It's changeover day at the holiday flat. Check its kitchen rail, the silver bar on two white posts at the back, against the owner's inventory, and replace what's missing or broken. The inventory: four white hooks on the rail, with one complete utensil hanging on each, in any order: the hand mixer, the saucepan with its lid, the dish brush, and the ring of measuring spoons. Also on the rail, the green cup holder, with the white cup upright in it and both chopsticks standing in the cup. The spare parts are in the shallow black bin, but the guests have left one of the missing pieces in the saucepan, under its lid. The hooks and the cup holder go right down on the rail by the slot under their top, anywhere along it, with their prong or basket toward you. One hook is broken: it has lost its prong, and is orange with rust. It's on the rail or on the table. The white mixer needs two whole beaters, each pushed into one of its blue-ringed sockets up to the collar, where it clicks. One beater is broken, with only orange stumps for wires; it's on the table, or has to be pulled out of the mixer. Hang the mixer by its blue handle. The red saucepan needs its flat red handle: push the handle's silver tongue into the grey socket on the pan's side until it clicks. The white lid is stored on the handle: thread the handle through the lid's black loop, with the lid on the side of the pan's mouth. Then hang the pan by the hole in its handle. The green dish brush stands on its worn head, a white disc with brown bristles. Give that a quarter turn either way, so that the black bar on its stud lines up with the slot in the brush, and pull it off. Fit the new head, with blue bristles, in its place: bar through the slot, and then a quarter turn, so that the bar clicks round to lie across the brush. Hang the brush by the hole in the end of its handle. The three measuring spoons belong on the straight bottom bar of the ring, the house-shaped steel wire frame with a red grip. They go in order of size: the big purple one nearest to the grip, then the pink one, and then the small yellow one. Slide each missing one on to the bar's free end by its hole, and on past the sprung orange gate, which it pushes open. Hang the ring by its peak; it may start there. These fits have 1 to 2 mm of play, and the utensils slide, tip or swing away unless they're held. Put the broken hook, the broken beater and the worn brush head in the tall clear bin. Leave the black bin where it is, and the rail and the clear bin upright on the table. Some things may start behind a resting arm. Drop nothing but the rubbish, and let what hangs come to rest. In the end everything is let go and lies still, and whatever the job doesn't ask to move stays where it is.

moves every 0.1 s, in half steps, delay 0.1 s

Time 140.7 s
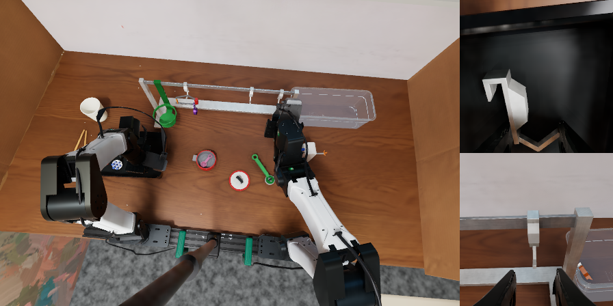C570 R545658348508530595600501491025 L424716315500600499487499401030

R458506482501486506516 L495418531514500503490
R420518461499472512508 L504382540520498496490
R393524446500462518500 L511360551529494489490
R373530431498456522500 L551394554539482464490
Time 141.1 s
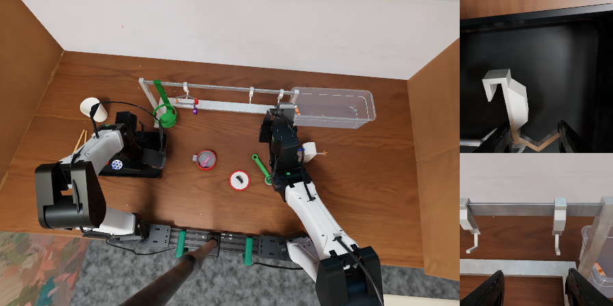C570 R532662341492530595600505507041 L426702319504600506489506401000

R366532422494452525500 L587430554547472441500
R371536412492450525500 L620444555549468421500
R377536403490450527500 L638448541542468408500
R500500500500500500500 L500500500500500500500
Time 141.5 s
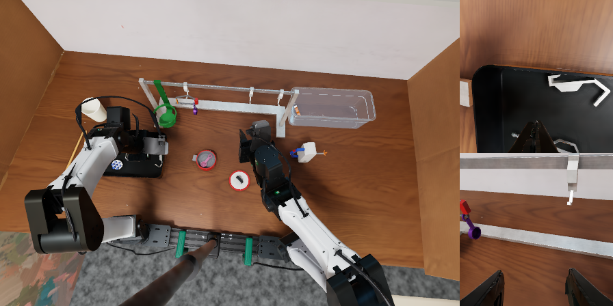C570 R512667328466531589594514531041 L440696331531588537507537407000

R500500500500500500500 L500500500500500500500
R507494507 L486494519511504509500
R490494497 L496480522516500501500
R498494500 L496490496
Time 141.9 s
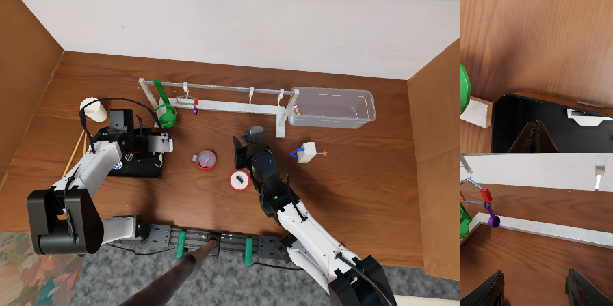C570 R512668328465532588594515532041 L441697331532587537506537407000

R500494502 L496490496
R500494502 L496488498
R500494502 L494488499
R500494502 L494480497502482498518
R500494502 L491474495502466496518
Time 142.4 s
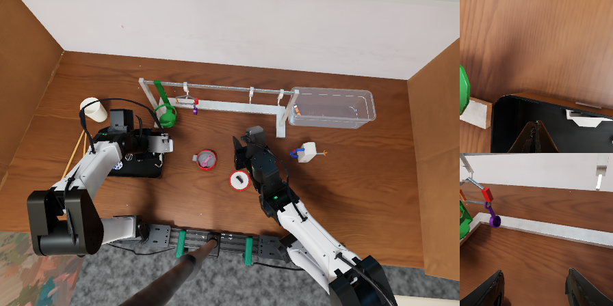C570 R512668328465532588594515532041 L441696331532587538507538408007

R500494502 L491480487493434489511
R500494502 L486490481484406481500
R500496502 L484500477478384476500
R500496502 L480502476476368474500
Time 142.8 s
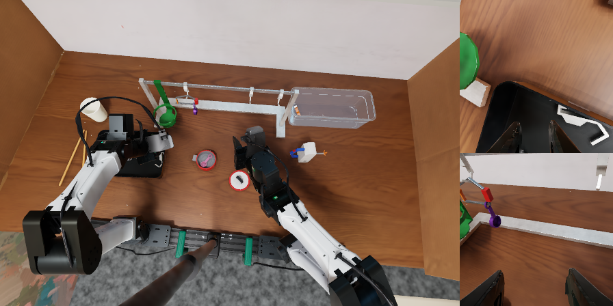C570 R512668328465532588594515532041 L441693328524587544542532415018

R500496502 L477490486477360470500
L475476494481354470500
L473486492479350472500
L473492494480350476500
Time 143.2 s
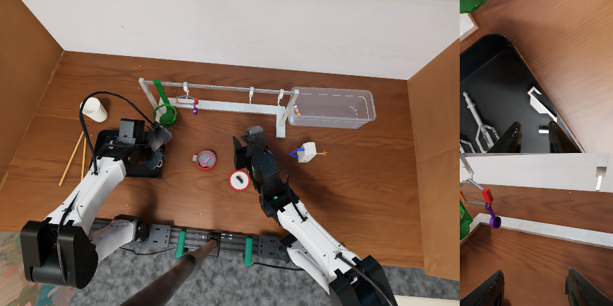C570 R512667328465531588594515532041 L440693323508592539589511455018

L473496492480350478500
L473498488480350480500
L477492490484350483500
L479490492487352485500
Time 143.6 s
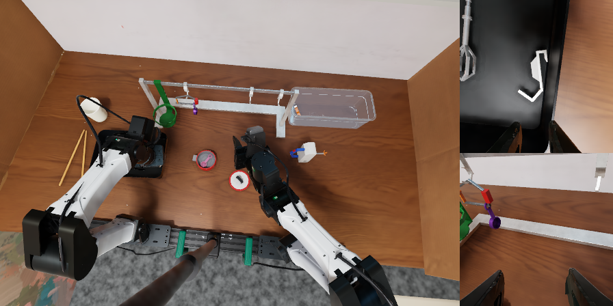C570 R512667328465531588594515531041 L436695316494598518594500533018

L484494497489358485500
L486498499491364487500
L489516509497402492500
L488530517502434496500
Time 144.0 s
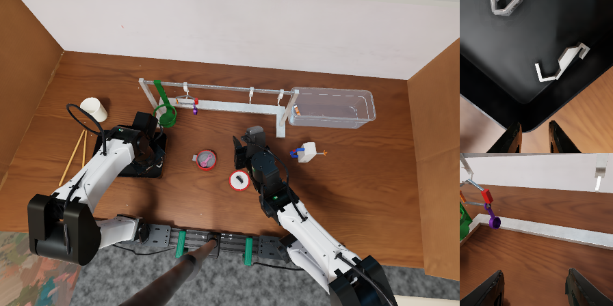C570 R512667328465531588594515531041 L435697314492599507563499577018

L487526513500464500500
L486520501496480502500
L488512497496488504500
L490508499496492504500
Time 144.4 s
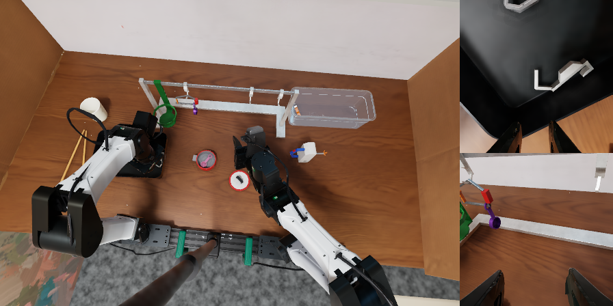C570 R512667328465531588594515531041 L435699316494599508553496585018

L488508499496494504500
L488508499497496506500
L490506499499496506500
L492504499
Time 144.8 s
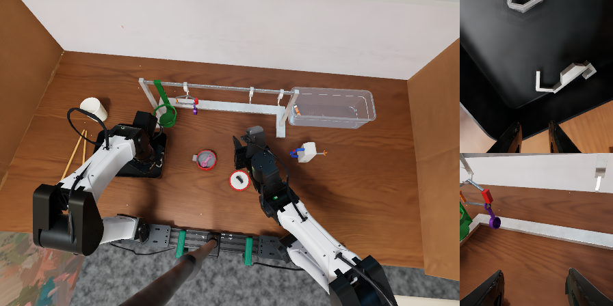C570 R512667328465531588594515531041 L434700316493600507551498586018

L492502501
L494502501
hold
hold
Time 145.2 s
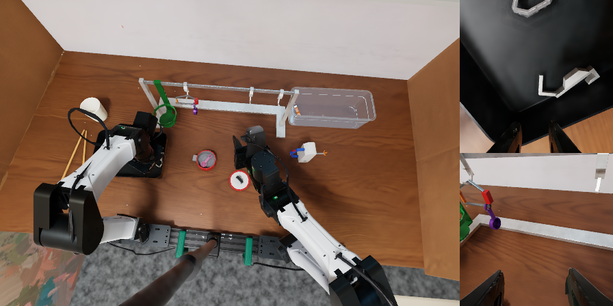C570 R512667328465531588594515532041 L433700316491599507550499587018

hold
hold
hold
L501520506
L499540510
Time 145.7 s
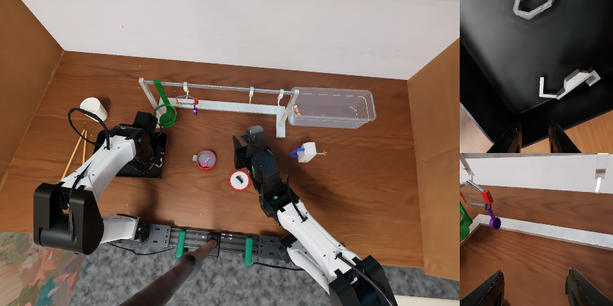C570 R512667328465531588594515532041 L433701317491599508550497586018

L497560506
L494564501494500501500
L494554499
L494542497
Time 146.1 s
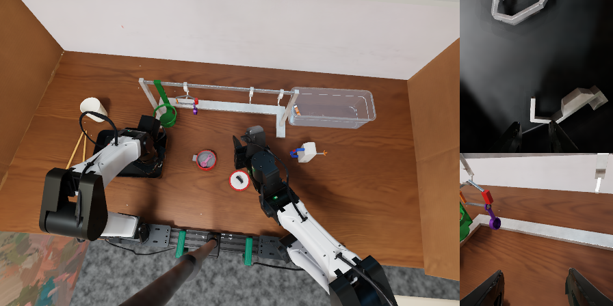C570 R512667328465531588594515532041 L433712318490599507549499587018

L496530498
L498526498
L502518496
L503510494
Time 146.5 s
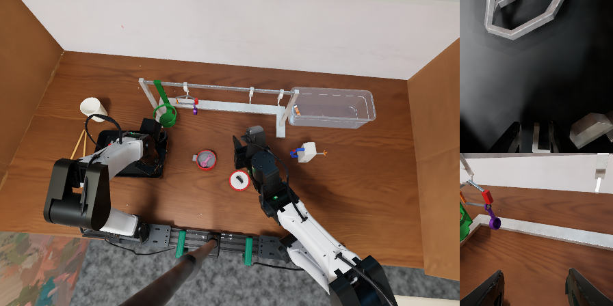C570 R512667328465531588594515532041 L432715319489599507548499587018

L504506496
L504506496
L504506496
L503506494498504498500
L503506494498504498500
L503506494496504498500
L503506494496504498500
L504506496
L504506496
L504506496
L504506496
L502504496498502498483
L502502498498500500483
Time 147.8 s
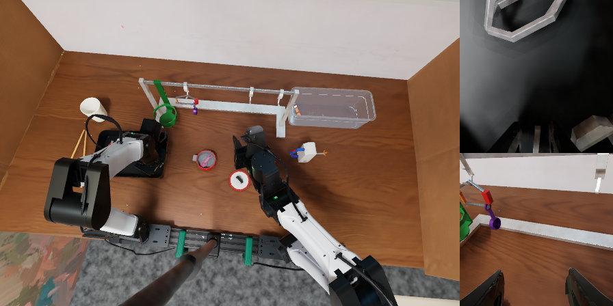C570 R512667328465531588594515532041 L432715319490599508548497587004

L499502494
L500502496
hold
L500502496
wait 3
R490510483509490491500 L498474500502500500498
R483522465520480480500 L498446504506500499498
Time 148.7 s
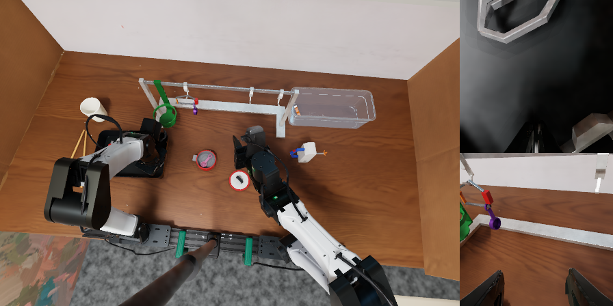C570 R511665329464528589593514533041 L432715318489599506548499587003

R469542445538464458500 L501420512510502497498
R461556431553454439500 L503398532518504494498
R453552426568444427500 L520394546521530492498
R444556421573440417500 L534402541517556492498
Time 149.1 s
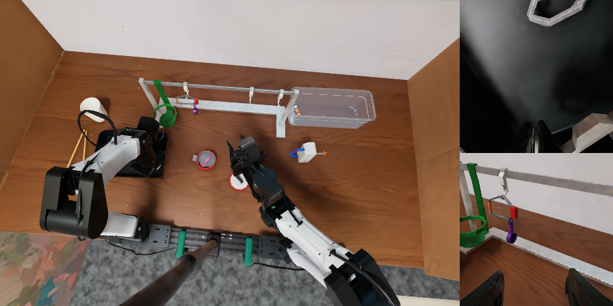C570 R505662322451505587586485549041 L431705315489599502551504586003

R442558419576438411500 L549416534513592491498
R440552417580436410500 L563424530511618487498
R434534420588434413500 L568430524511634487498
R429518422595432417500 L570432520511642485498
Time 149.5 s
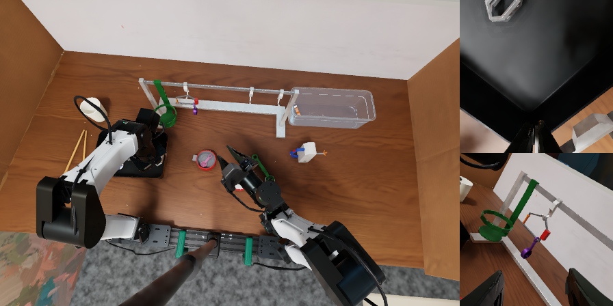C570 R495664313428495569554433551041 L437697316493600502585505553003

R430512414599430421500 L568432516511646485498
R429504410603426424500 L568430516513648485499
R434506416596430431500 L569430512514650483499
R437494424595434443500 L569428508516650480499
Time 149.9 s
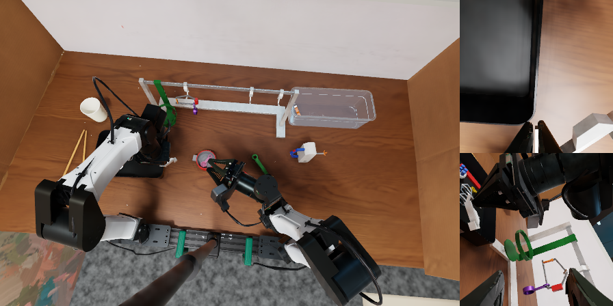C570 R483667303408507539504404526041 L445692314498600500599502486003

R439492447573450465500 L571426503520650478498
R441494465552466481500 L572422501524650476499
R462506479527482489500 L572418495526650476499
R485514487509490493500 L572418491528650473498
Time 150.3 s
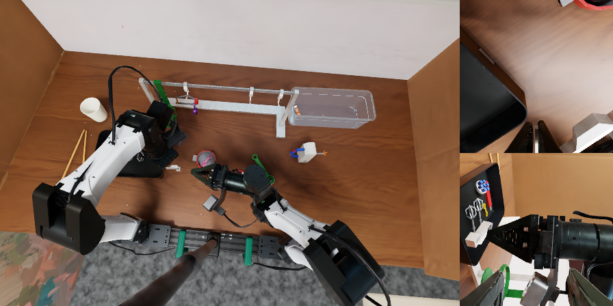C570 R473664297403511522487401494041 L453685311505600498565495424003

R499512494504496496500 L569418488529650471499
R500510496 L569416486531652471499
R501510494 L567418484533646469499
R501510494 L565420482533640467499
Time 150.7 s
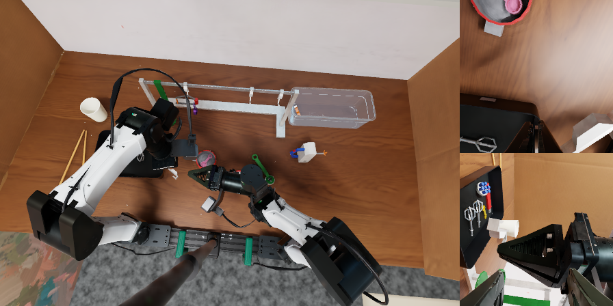C570 R472664296403511522486401491041 L460677307512599496498497400003

R501508494 L555430483529612469498
R501508494 L547438488525590472499
R502508496 L538448494522558476499
R502506496 L532454499518534478499
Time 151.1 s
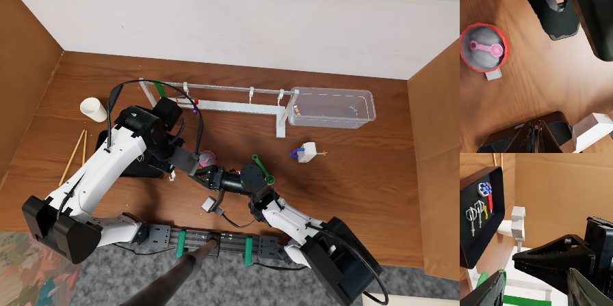C570 R472665296403512521486401492041 L464673304517598494453503412003

R502506496 L526460502516520480499
R502506498 L524460502514512481499
R502506500 L524460502512510483499
R502504500 L524460502512508483499
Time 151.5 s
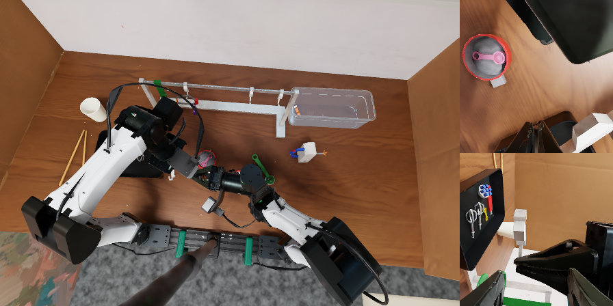C570 R472665296403512520486401492041 L465672304519598495448506415003

R502504500 L520468502511506485499
L512482499505502491499
L506492499
hold
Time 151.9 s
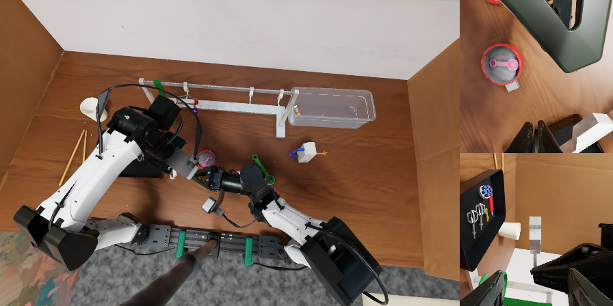C570 R472665296403512520486401492041 L467668303525597498446512417003

hold
hold
hold
R486502503
R472504507498500498500
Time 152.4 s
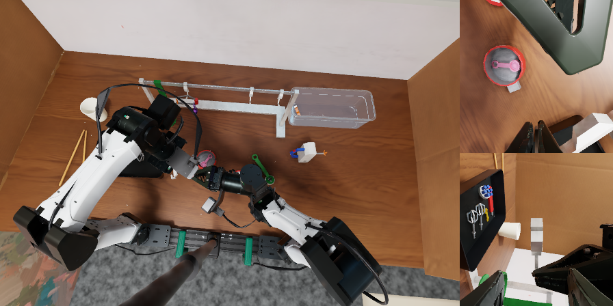C570 R472667295403514519485401493041 L467668304525597499446513417003

R457502512
R448486521
R452478527504506504500
R460478528504508504500
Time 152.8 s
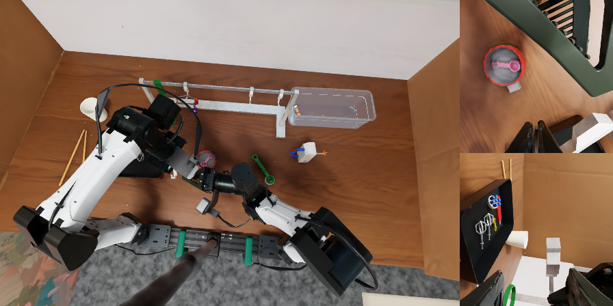C570 R465669295403517517482402495041 L467668304525597499446513417003

R468478525505508506500
R468478523505506506500
R476478518503506506500
R484474518505506506500
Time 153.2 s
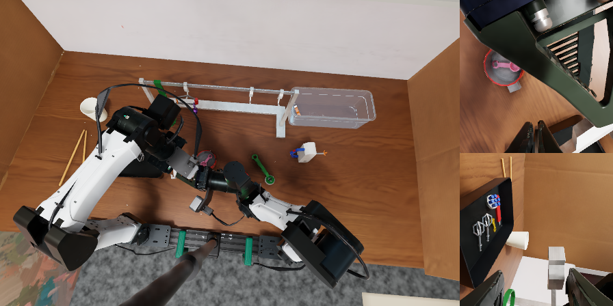C570 R462670296403517517482402495041 L467668304524597499446512417003

R487474515505506506500
R487472515505506506500
R487474515505506506500
R487474515505506506500
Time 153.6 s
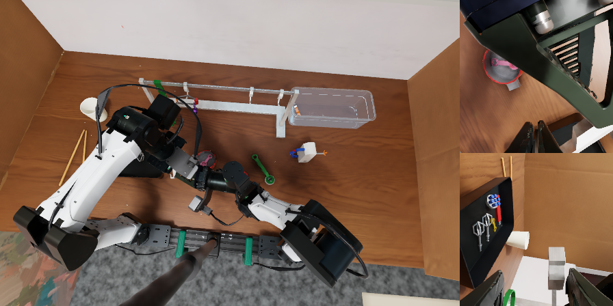C570 R462669297403517518482402495041 L466668304524597499446512417003

R489476513503504506500 L504502498
R497490508
hold
hold
